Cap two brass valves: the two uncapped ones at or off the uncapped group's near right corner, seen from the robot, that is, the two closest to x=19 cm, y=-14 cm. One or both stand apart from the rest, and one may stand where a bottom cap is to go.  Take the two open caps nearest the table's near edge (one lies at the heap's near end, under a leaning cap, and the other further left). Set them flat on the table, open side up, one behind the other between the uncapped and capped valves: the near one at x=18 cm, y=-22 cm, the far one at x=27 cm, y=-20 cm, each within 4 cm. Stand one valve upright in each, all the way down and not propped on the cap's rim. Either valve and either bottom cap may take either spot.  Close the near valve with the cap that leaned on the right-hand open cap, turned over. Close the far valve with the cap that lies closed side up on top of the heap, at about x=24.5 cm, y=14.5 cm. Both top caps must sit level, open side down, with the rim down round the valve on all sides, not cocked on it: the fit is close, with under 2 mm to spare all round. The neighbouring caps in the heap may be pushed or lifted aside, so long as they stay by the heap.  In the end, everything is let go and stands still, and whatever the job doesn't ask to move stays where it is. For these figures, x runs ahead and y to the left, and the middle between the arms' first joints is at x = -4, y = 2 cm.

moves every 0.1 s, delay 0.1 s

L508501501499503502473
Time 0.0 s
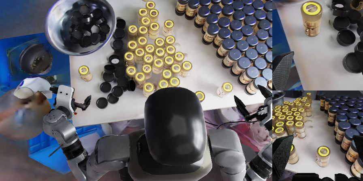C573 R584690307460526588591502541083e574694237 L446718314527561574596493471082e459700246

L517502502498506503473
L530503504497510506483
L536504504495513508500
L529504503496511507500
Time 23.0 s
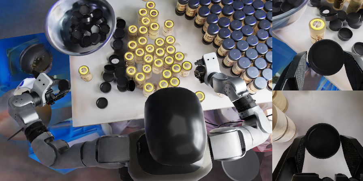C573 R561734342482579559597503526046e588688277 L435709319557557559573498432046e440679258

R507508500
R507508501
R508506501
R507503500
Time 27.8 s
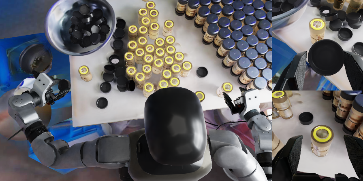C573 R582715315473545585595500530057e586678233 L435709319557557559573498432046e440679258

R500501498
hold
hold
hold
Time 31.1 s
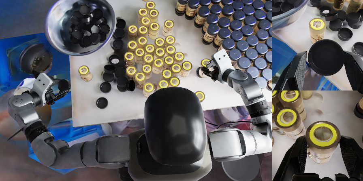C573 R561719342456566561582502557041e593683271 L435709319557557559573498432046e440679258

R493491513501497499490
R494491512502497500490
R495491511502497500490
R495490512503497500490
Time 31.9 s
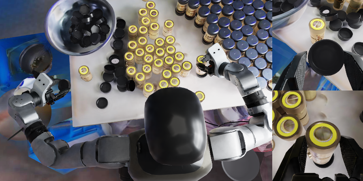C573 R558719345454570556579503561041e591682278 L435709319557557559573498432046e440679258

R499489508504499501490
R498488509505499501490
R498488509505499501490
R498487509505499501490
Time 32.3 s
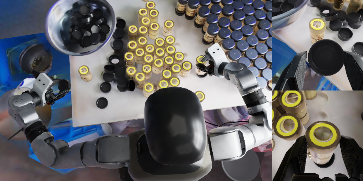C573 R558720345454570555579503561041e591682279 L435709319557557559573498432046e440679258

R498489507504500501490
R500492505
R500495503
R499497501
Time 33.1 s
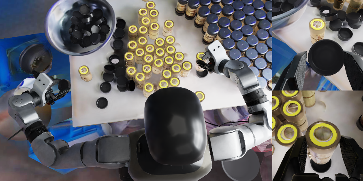C573 R557717347454567557579501562041e591682279 L435709319557557559573498432046e440679258

R504503495
R509506490
R512508487
R511507487
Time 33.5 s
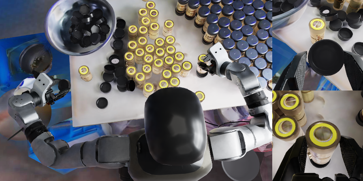C573 R560719345455568557579502561041e592682277 L435709319557557559573498432046e440679258

R506506493
R503506497
R499506502
R498508501
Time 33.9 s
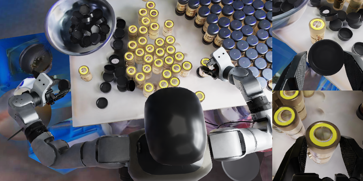C573 R561720343454567558579501561041e593682274 L435709319557557559573498432046e440679258

R497508502
R496505504
R499504501505499504490
R502505496509500507490
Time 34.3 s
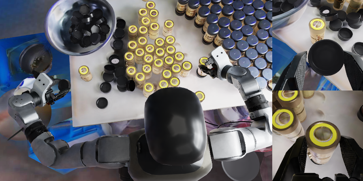C573 R560721344453566559579502561041e592683274 L435709319557557559573498432046e440679258

R503503495510500507490
R503504495508500506490
R504505495508500506490
R505505494509500507490
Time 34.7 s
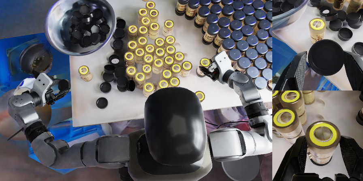C573 R561721343448555566579501562041e592686269 L435709319557557559573498432046e440679258

R505505494507500506490
R503504496504500503490
R502504497
R500504497
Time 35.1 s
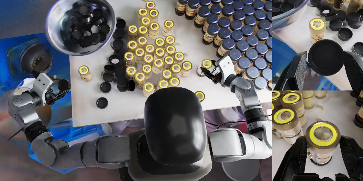C573 R562721343445546570579501561041e590688266 L435709319557557559573498432046e440679258

R500505496
R500505496
R500505496
R499504497
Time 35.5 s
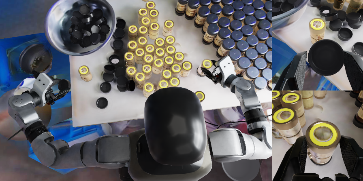C573 R562721343445545571579500561041e590688266 L435709319557557559573498432046e440679258

R499504497
R499504497
R499504498
R500503498
R500503498
R500503498
R500503498
R500503498
R500503498
R500503499
R500502499
R500502499
R500502499
R500502499
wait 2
R500501499499500500514
R500501499499500500514
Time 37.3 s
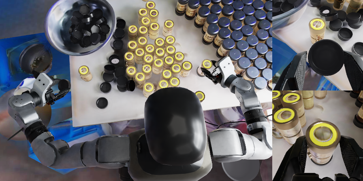C573 R562722342445545570579501561042e590688265 L435709319557557559573498432046e440679258

R500500500500500500512
R501490507505500500500
R501490507505500500500
R501493505503501500500
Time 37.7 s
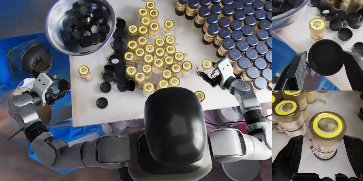C573 R562724341444547568579503562054e590688265 L435709319557557559573498432046e440679258

R501496503
R501484500
R502471498
R497454493500498501500
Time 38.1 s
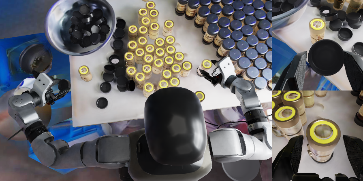C573 R563720342445546570579500562055e591687265 L435709319557557559573498432046e440679258

R492446490500496501500
R477462487499490501500
R465482486499487501500
R463499486498486501500
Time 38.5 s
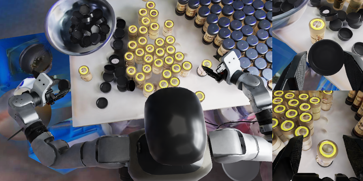C573 R559705339441546566574499567055e596679264 L435709319557557559573498432046e440679258

R462505484497485499500
R462508484497484498500
R463509484497485498500
R463510483497485498500
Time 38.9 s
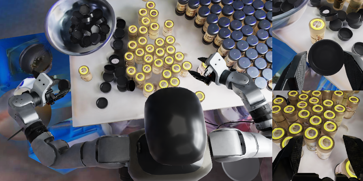C573 R545705335430547554561500579055e595680268 L435709319557557559573498432046e440679258

R462510482497485498500
R462510482497485498500
R462510483497486498500
R461510483497487498500
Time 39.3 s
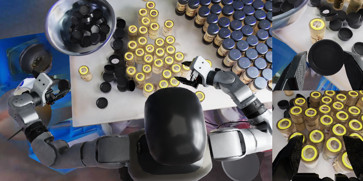C573 R532706330422548540546500589055e592682274 L435709319557557559573498432046e440679258

R460510483497488498500
R474510487497493498500
R474509487498494497500
R469508487499495497500
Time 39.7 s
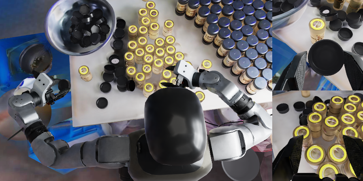C573 R520708325418550529534501594055e588686280 L435709319557557559573498432045e440679258

R460507485499493498500
R473508489498496497500
R474508489498496497500
R469507488499495497500
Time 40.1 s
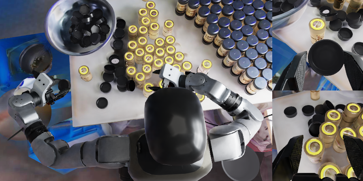C573 R509709322417551524528501596055e582689286 L435709319557557559573498432045e440679258

R460507485499494497500
R474508490499496497500
R475509490498496496500
R471508490499496497500
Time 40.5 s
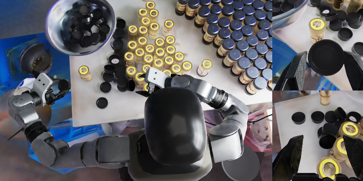C573 R498710318417552519523501597055e573692291 L435709319557557559573498432045e440679258

R461507486499494497500
R474508490499496497500
R475510491500496495500
R470510490500496495500
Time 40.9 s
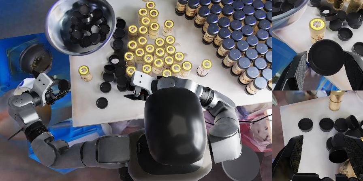C573 R487711315417554514518502598055e563693294 L435709319557557559573498432045e440679258

R460511486500495495500
R474510490499496496500
R477517492499498493500
R477519492500498491500
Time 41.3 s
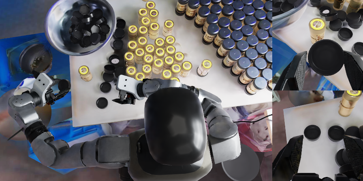C573 R476714312419558510514502599055e553693296 L435709319557557559573498432045e440679258

R473520490500498490500
R480520493500498490500
R487515495500499493500
R490513496500499494500
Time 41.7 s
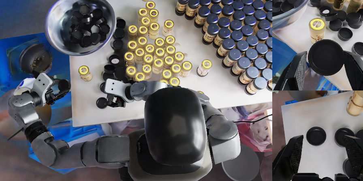C573 R469720310425565508513502599055e544692297 L435709319557557559573498432045e440679258

R490510495501499496500
R489508494501498496500
R490507495501498497500
R492505496501499497500
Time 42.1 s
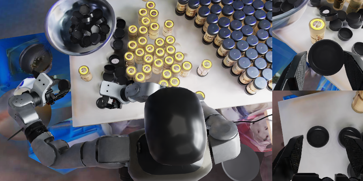C573 R466723309428569508513502599055e540691296 L435709319557557559573498432045e440679258

R492505495
R492504495501498498500
R492504496501498497500
R492503495501498497500
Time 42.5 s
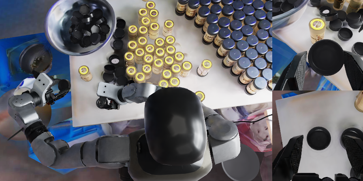C573 R464726309430571508514502599055e538690296 L435709319557557559573498432045e440679258

R494502494
R496501495
R497499496
R497498496
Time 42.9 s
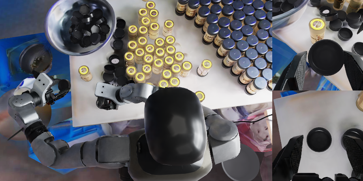C573 R464727309432573508514502599055e536689296 L435709319557557559573498432045e440679258

R497498496
R496498496
R497499496
R498499498
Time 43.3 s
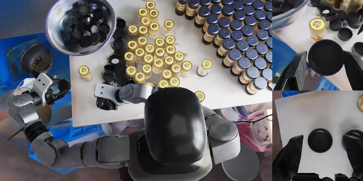C573 R463726308432573508513502599055e536689296 L435709319557557559573498432045e440679258

hold
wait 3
R499506500500500497500
R498512501499500494500
R498517501499500492500
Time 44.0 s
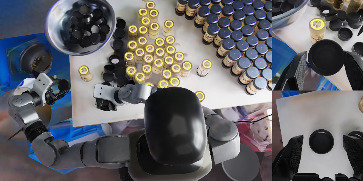C573 R462727308433574507512501599055e534688295 L435709319557557559573498432045e440679258

R499520503499501491500
R500522502499501494500
R501524502499501497500
R503520503
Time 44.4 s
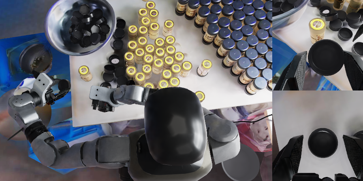C573 R461733308439579506512501599055e530686294 L435709319557557559573498432045e440679258

R502514501
R501507500500500500479
R501504499500500500479
R501502499500500500488
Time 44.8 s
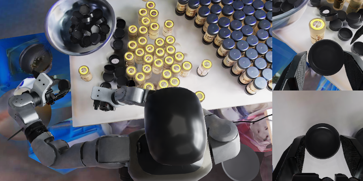C573 R462737309439579507512501599046e529687293 L435709319557557559573498432045e440679258

R501502499500500499489
R501502499500500499489
R502503500500500499489
R502488500500500501490
R503473500500499502490
R503461498500498507490
